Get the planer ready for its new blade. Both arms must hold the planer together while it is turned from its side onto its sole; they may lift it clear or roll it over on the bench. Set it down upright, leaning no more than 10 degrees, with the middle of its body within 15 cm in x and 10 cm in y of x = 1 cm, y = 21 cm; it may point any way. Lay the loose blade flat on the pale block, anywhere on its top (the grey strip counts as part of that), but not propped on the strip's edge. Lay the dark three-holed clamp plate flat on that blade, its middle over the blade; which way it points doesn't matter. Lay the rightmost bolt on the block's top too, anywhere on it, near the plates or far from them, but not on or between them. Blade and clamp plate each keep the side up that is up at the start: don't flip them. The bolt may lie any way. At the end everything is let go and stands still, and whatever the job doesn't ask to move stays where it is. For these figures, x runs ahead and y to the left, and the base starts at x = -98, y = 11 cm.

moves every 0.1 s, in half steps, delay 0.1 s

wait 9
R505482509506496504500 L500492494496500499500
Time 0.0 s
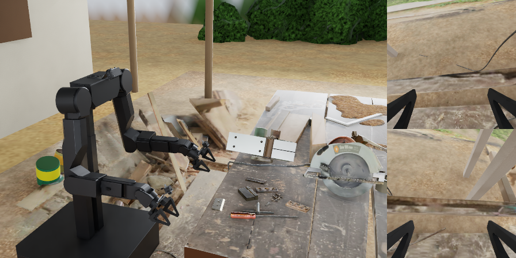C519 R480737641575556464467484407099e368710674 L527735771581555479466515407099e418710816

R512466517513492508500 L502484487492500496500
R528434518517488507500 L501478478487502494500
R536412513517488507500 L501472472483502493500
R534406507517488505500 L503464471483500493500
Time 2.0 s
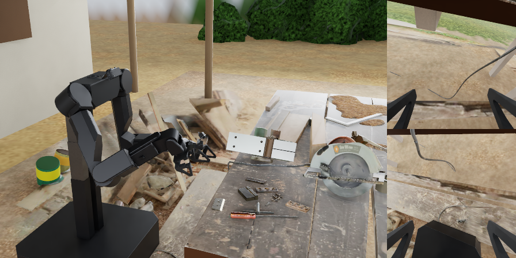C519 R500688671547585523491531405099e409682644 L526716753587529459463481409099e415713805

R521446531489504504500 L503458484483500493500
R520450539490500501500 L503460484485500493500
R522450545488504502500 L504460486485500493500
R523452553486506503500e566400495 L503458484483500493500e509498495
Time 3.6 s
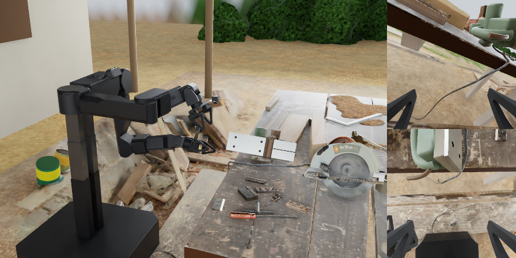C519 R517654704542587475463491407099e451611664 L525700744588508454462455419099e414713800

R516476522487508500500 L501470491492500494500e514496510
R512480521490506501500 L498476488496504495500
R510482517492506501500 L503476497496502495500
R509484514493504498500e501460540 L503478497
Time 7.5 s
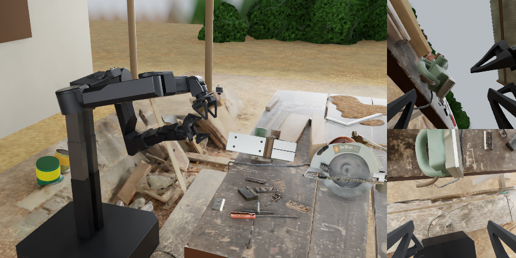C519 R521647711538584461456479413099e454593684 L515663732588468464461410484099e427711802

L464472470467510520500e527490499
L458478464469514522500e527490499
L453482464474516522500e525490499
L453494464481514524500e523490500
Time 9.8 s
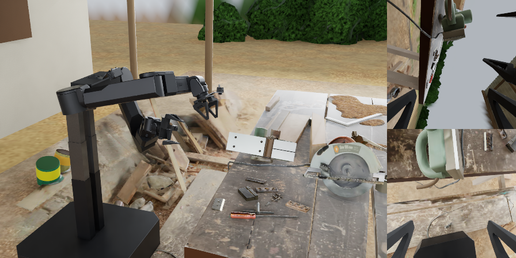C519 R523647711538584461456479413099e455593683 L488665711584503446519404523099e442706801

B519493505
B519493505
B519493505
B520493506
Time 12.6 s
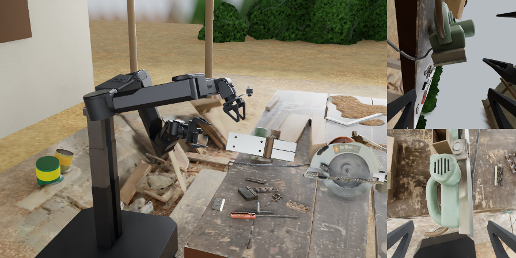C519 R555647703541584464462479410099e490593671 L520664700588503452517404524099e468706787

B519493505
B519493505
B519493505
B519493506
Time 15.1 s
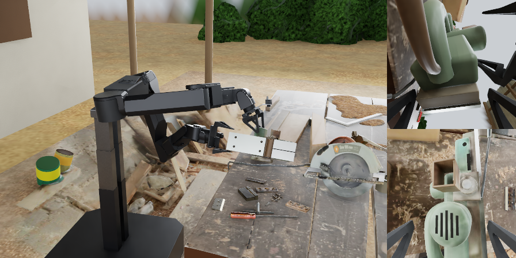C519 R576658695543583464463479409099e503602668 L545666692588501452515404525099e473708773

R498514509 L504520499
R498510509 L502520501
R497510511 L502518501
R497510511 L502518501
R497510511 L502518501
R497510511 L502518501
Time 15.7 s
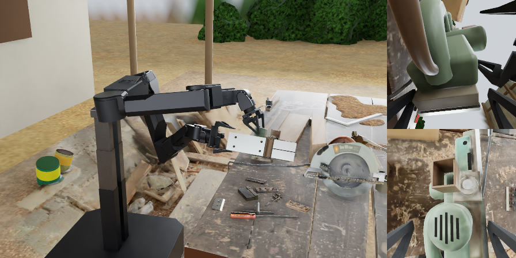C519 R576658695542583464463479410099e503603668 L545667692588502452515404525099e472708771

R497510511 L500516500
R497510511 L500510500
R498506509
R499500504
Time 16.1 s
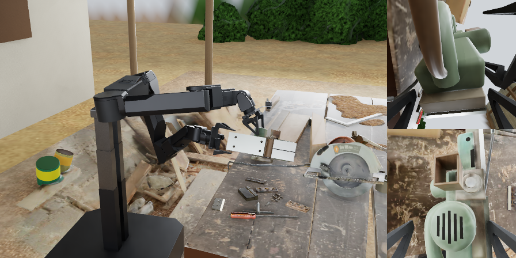C519 R575660696542583464464479409099e503604669 L545669692588503453517404524099e471708771

hold
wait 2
R502504500 L503500497
R502510500 L504500493500498500500
R500514500500498502500 L506500492
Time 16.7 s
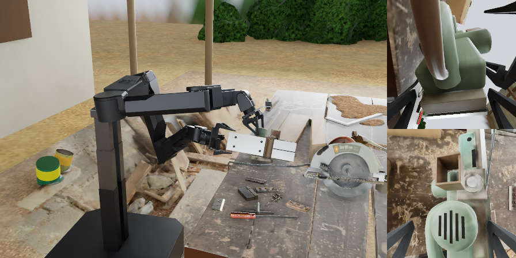C519 R576660696542583464464479409099e503604669 L545669692588504453517404524099e471708771

R500512500 L504498491
R501504498500500500495 L503496495501500498460
R500504498500500500495 L501492498501500498460
R500504498500500502492 L501502496502502501460
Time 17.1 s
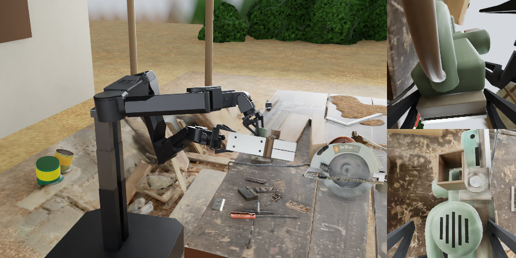C519 R576661696542583465465479409094e503605669 L546668692589502454515405526086e471708770

R500502498500500502492 L501502496502500501460
R500504498500500502492 L501502496502500501460
R500504500500498500492 L501504496
R499504502500498500492 L501502496
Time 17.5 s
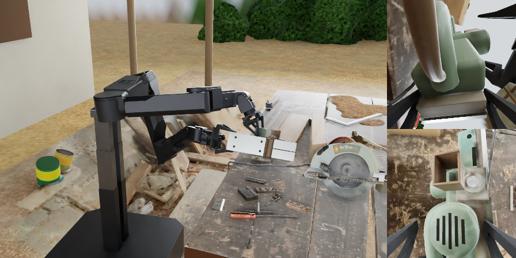C519 R576661695542583464463479409086e503605668 L546668692589502455515405526086e471708769

R499504502500498502492 L501502496
R500504500500498502495 L501502496
R500504502500498502495 L499502494
R499504502500496502506 L499502494
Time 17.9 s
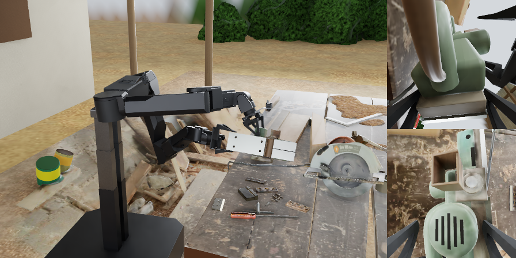C519 R576661695542583464463480409085e503605668 L546668692589502455515405526086e471708769

R497506503500494502500 L500502494502500500490
R497504503500492502500 L498502492502496500490
R498504500500490502500 L495504489502494501490
R496504501500488502500 L493504487502494501490
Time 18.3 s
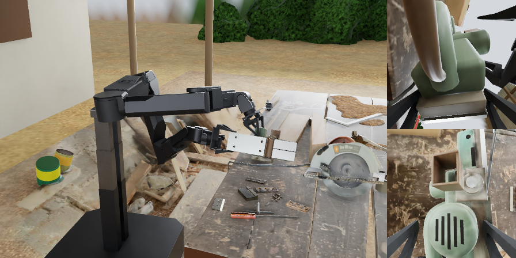C519 R576661695542583465465479409085e503605668 L547668691590503457515405526086e471708768

R494504501500488502500 L490502486504494499490
R495504495507488502500 L489502482510494499490
R497502488513490503500 L488502478515498500490
R498502478523496509500 L490500476521502503490
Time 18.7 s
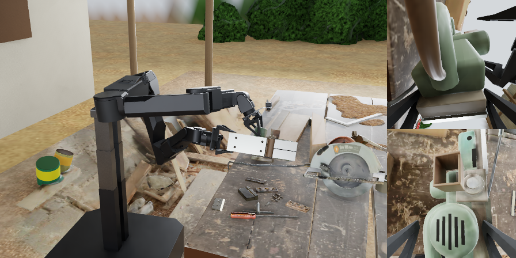C519 R576661695545585471472483406083e503605662 L546668690593505464514403522086e472708764

R499502471528500513506 L489502474525504502490e544480495
R498504469529502515500 L489502472525504502490e546478494
R501506471529502515500 L488500470525506502490
R502506475525502516506 L489500472521506501490
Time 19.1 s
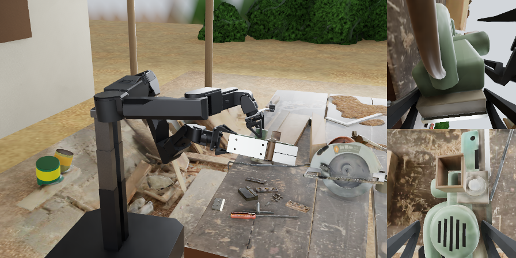C519 R576660691538592488474498403081e501607654 L546668687593514466516401504085e478705761

R501508479520502515500 L489500474517504502490
R500508485512500514500 L488500476507502502490
R498508492507498513500 L486500477
R499508494503496514506 L486500477500500500490e506494490
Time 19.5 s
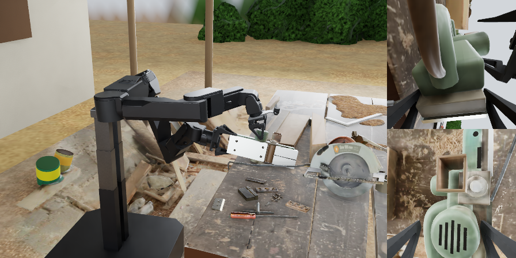C519 R577660689530595496475504403080e501607651 L546668685594517469517401497085e481703758

R499506496503494514500 L485500473500498500490e505494486
R500506498500494508500 L484500471500500500490
R498506499499492504500 L484500471498498500490
R496506499499492502500e496482501 L484500469498496500490
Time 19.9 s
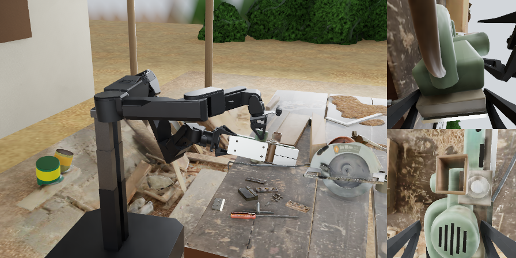C519 R577660689525597499481504402080e501606652 L546668684595517474517401498085e481702756

R496506499499492502500e496480499 L483500465500496500490
R495508495499490502500 L482502468500500500490e511490485
R494508493499494502500 L480500468500502500490e515490494
R494508493 L481500472500508500490
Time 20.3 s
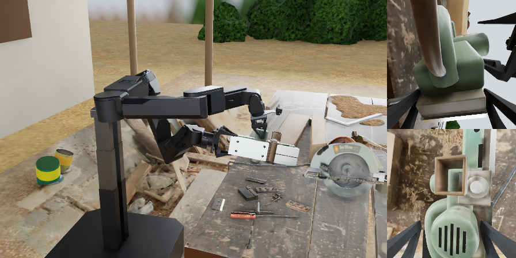C519 R577660690525597501486504401079e500604652 L547668683597516483517401500085e481701753

R494508493 L481500472500510500490
R494508493 L481500474500510500490
R494508493 L481500474500510500490
R494508493 L481500474500510500490
R494508493 L481500474500510500490
R494508493 L481500474500510500490
R494508493 L481500474500510500490
R494508493 L481500474500510500490
R494508493 L481500474500510500490
R494508493 L481500474500510500490
R494508493 L481500474500510500490
R494508493 L481500474500510500490
R491506496 L481500474500510500516
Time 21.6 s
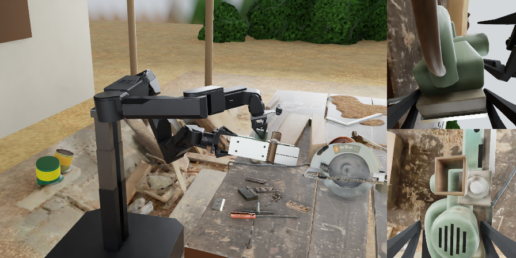C519 R577660690525597501486504401079e500604652 L547668683597516483517401500085e482701753

R487506499 L481500474500510500516
R486506503499500502500 L481500474500510500515
R484506504 L496496493
R486506501 L504496499487502489500
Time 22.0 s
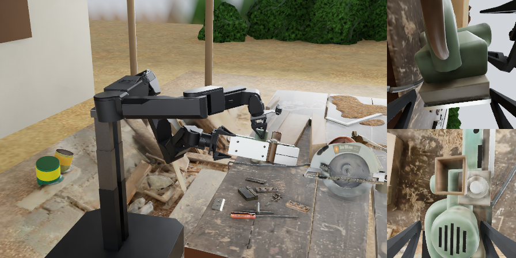C519 R577660690526596500485504401079e500604652 L544669680596517479517401499099e482701753

R486506503 L509494502474502480500
R486506501e496482501 L512514514488498485500e514502546
R486506501e496480501 L517522516496496491500e520496540
R486506501 L518506508499500494500
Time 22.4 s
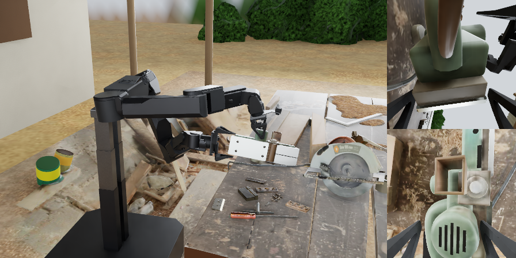C519 R577660690527596500484504401078e500603652 L545668679597504477507401514100e482702757

R488506503499498504506 L521494509
R488506503 L523486511
R486506503 L526488512
R488506503 L522492513501498498460
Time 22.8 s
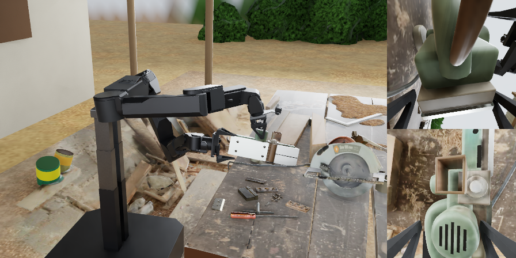C519 R577660690527596500485504401078e500602652 L547669679597503476506401514100e484701759

R486506503 L515492511501498498460
R488506503 L510494508501498498460
R486506503 L510498508501498498460
R488506503 L511498510501498498460
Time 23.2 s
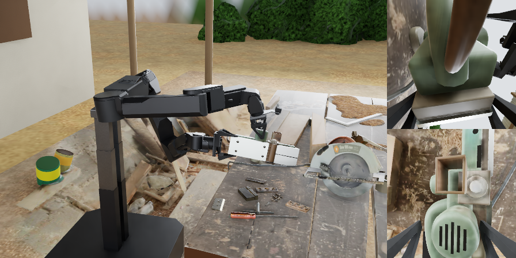C519 R577660690527596500485504401078e500602652 L548668680597502476506401515083e485701759

R486506503 L510498508501500498460
R486506503499496504500 L509498504502498500490
R486506503501494504500 L510498498502496500490
R486506503501492506500 L510498491501494498490
R485506506500490506500e495486497 L511500487502492500490
R484506504500494506500e496486499 L509502487504494499490e520486489
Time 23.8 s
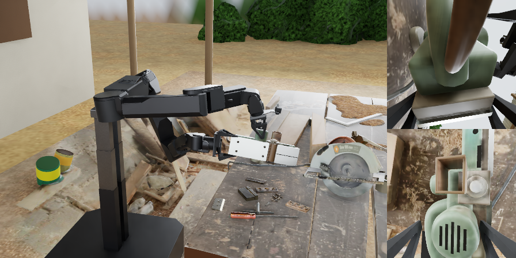C519 R577660691527596500487504401078e500602652 L548668679598502479505401515083e485700758

R484506502500492506500 L509500487502492500490e522484490
R484508504501488506500 L509498487502492500490
R484508502501490504500 L510500489504492499490
R482508502501492506500 L508498492501494498490
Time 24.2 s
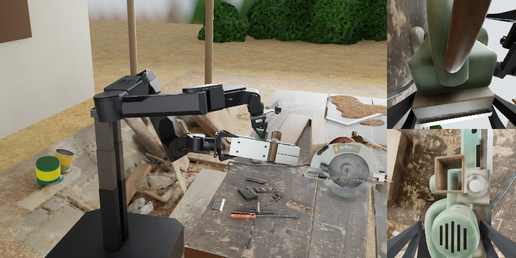C519 R577660691527596501492503400077e500601652 L549668678599502485505401515083e487699755

R482508502501494506500 L506500492
R484508502500496506500 L505500495e515490502
R484508502500496506500 L505500495e515490502
R484508500500498506500 L505498495
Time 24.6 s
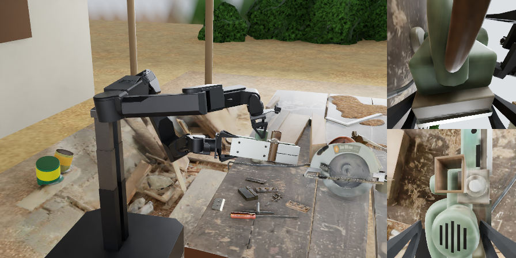C519 R577659691527596502495504400077e499601651 L549668677599502489504401515083e487698754

R484508500501498506500 L503498495
R484508502501496506500 L503498495
R484508502500496506500 L503498495
R484508502500498506500 L503498495
R484508502501498506500 L503498495
R484508500501498506500 L503498495
R484508502501496506500 L503496495
R484508502501496506500 L503498495
R484508502500498506500 L503496497
R484508504500498506500 L503498497
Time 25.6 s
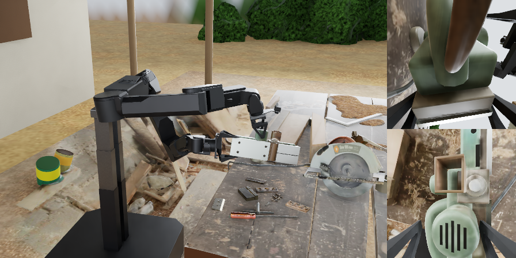C519 R577659691527596502495504400077e499601651 L549668677599502488504401515083e488698754

R485506500503498505500 L503496497506502499490
R489504497508498506500 L505496497508504500490
R491502498514502507500 L505494503514506499490
R495500495518508506500 L507490511517508496490
R499496496523512502500 L508486525521510493490
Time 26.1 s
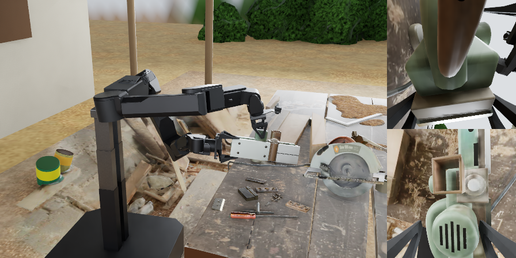C519 R576659690525596507492509401076e499601649 L549669675598504482505400506082e490696756

R502494493525514502500 L510480532523512492490
R503492495532516502500 L512476540527514491490
R503492495533520502500 L514472546530516488490
R501492496535520499500 L515472550531518486490
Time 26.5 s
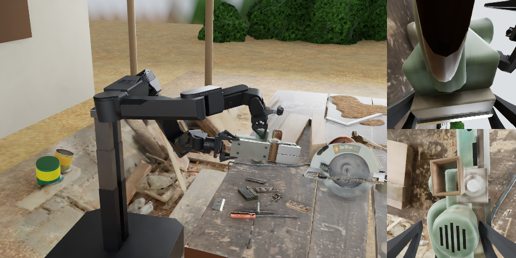C519 R578657688528594518481524405075e497604644 L550670678595507470504401489082e495694764

R498494499535518499500 L517472549529518484490e527478565
R494496500534516497500 L514472548529518482490e522478562
R490496502534516495500e486570452 L512470548525516483490
R488498503534514495500e484584453 L515470550528518480490
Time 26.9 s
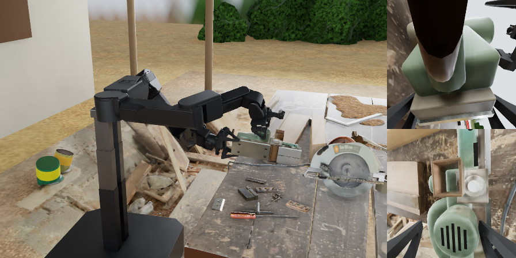C519 R579655685536587533467545417075e495612636 L551672683589511455494406466082e502689776

R489498505537514493500 L519468551528516479490
R484500504535516491500 L518468547527518477490e535440574
R482502503533514492500 L518466547527518475490e531436573
R479502505532512490500 L518464545525518475490
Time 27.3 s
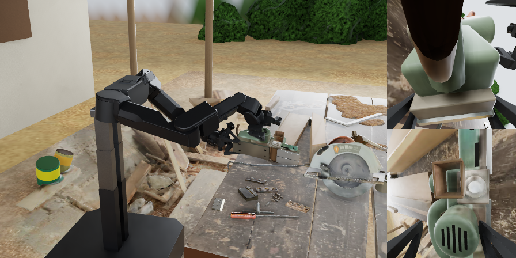C519 R579655683548576545459564435075e492628628 L553674690580515442479417449082e509678791

R479502505532514488500e472612488 L520462545526520473490
R477502508531512486500e469622502 L522462544523518469490
R478502512533514483500 L523458542521518468490
R479500516529512482500 L527454541521518468490
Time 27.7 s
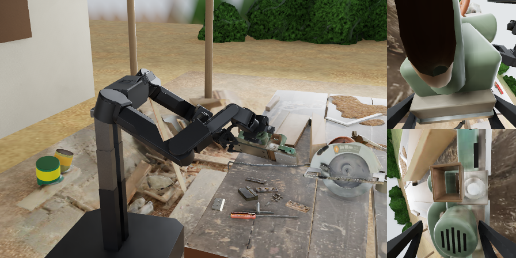C519 R577657681563558552460581458074e485652626 L554678698570521432458435437082e513664805

R477500516529512482500 L531448540518516466490
R478504518527510483500e463600532 L530446538516516465490
R475510523524508481500e460596539 L532446535515516463490
R476512520520508481500 L532448535515514461490
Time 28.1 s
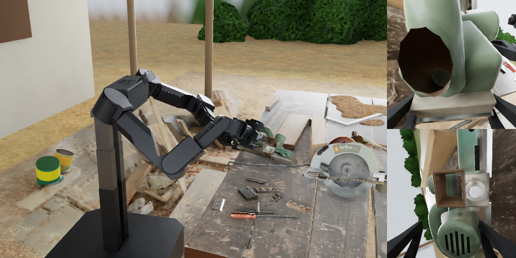C519 R574660681573543552465590475074e478669630 L556681704563525426442451434082e515654813

R473512523516506483500 L531452533513514462490
R473514523514506482500 L533458533512514460490
R500500500500500500500 L500500500500500500490 B500500500
R500500500500500500500 L500500500500500500490
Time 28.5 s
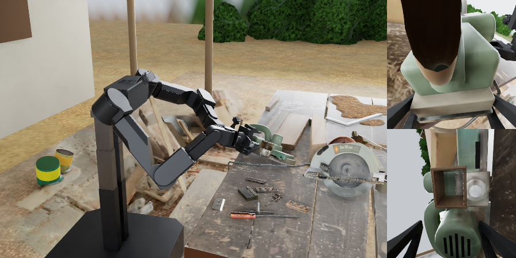C519 R571664682580532551471595486075e471682635 L558682709559525423430469436081e514648817

R505490497 L500488494
R504488499 L500490494
R502488501 L499490494
R500492502 L499490494
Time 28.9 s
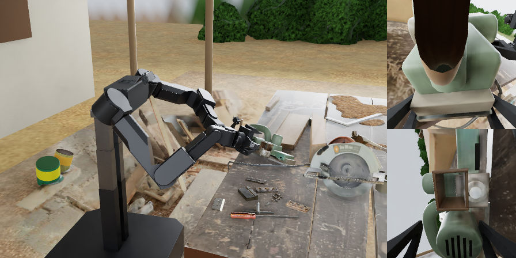C519 R571664682580532551471595486075e471681635 L558682709559525424430469435081e514648817

R500492502 L499490494
R497492511497500495500 L499488494
R493492520491502490500 L499484494
R487492530489500488500 L497482495
R483490537489498488500 L497478495
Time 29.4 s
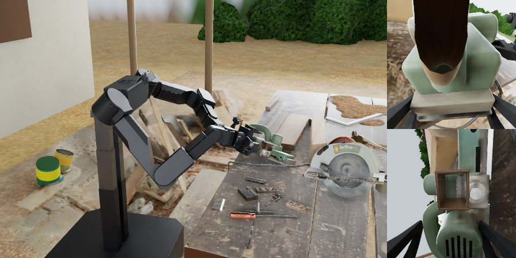C519 R571664681583532547473595483075e471682635 L558682709560526424431469435081e515648817

R484490535494492491500 L494476493500498498490
R485492531498488492500 L496476493499496496490
R488496518502488491500 L493478489502496491490
R486498510504488493500 L490478486503496487490
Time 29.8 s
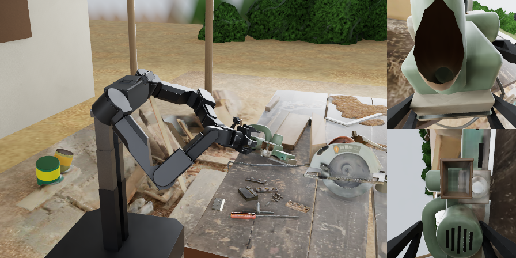C519 R570664684584528547480596480075e469683634 L558683709563529428434471431081e515648815

R485504498504490493500 L489478480506498484490
R485506491506490492500 L486482479508500483490
R484510487508492492500 L484482477510502481490
R485512483510494491500 L484484477512502482490
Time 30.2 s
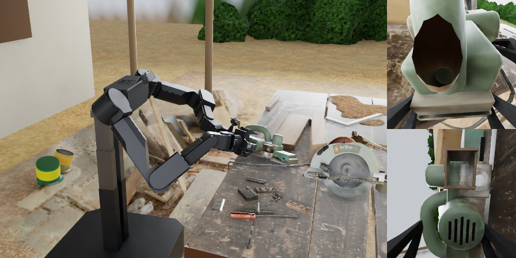C519 R568666683582522553486597482075e465686633 L558684708569529433435484426081e518648811

R482512480509496494500 L484486477512504482490
R482512478 L484484477510506483490
R483512475 L484488479510506483490
R483512475501498498500 L484490479508506483490
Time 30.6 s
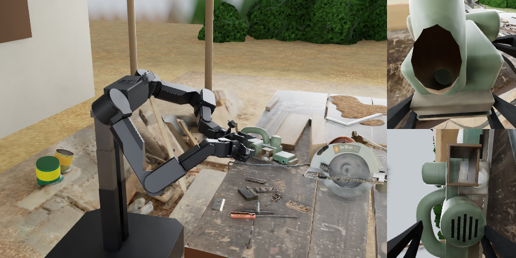C519 R566669682581518555488598485074e461689632 L558686708572530438435498424081e520646807

R481500476501500498516 L484492479507508486490
R480490476502502500516 L485494481505508488490
R471480474500500500516 L487490483502506493490
R466484472498500500509 L487488481499506496490
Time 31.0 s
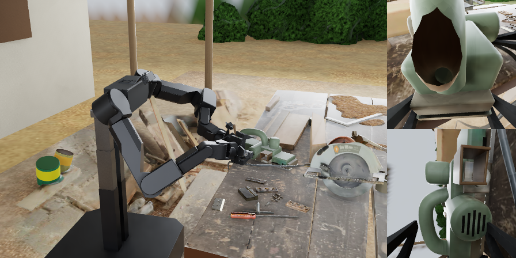C519 R563669679581516556490599487090e458690630 L557687707574529440435509424081e521645804

R470484471498500499505 L487486481495506497490
R476488477 L487486481495506497490
R479490483e484504494 L487486481496506499490
R482490484e487506497 L485488481496508499490
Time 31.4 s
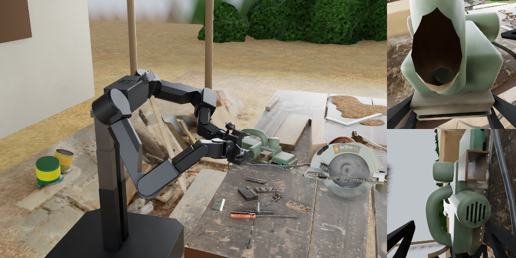C519 R559666676581516556490599486096e455689628 L557687707574529440435509424081e522645804

R484488485 L485488481496508499490
R483490490 L485488481496506499490
R484490487 L485488483498506499490
R484494485 L485488481498508499490
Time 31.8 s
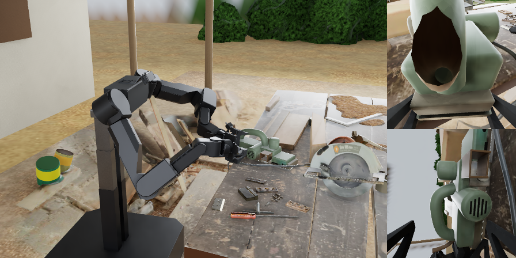C519 R557664675581516556490599487096e454690628 L557687707574529440435509425081e522645804

R488498485 L487486483495506497490
R491500488 L489484482495506497490
R492502492 L487486483496506499490
R492502492 L487486483496506499490
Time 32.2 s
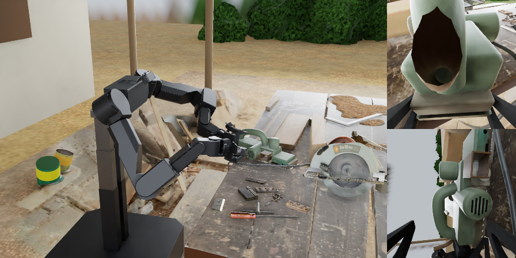C519 R556663674581516556490599486096e453690627 L557687707574529440435509425081e522645804

R492502492 L485486483496506499490
R494502491 L485488483498506499490
R494504491 L487488483497506497490
R494502493 L489486482495506497490
R495502495 L487486483496506499490
R495500495 L485486483496506499490
R495500495 L485488483496506499490
R495500495 L487488483498506499490
R497500495 L487488483497506497490
R496500493 L487486483495506497490
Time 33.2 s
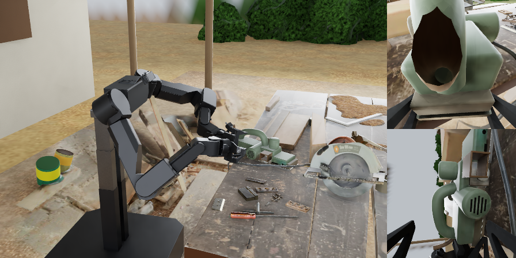C519 R556663674581516556490599486096e453690627 L557687707574529440435509425081e522645804

R497502495 L487486483496506499490
R497502497 L487486483496506499490
R497502497 L487486483496506499490
R497500497 L485488483498506499490
R497500497 L485488483498508499490
L487486483495506497490
L489484482495506497490
L487486483496506499490
L487486483496506499490
L485486481495506497490
L485488483497506497490
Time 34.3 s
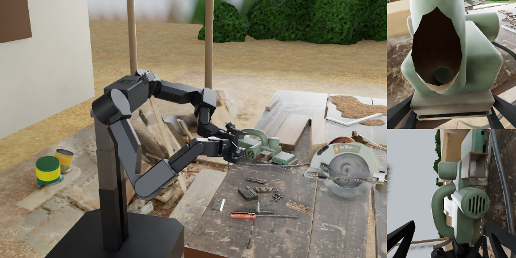C519 R556663673581516556490599486096e452689626 L557687707574529440435509425081e522645804

L485488483498506499490
R492496477491498504500 L491486488496504499519
R482492455482494509500 L496484491496502499519
R481480433471494509500 L493484496498502499517
R483464434467494506500 L489482497
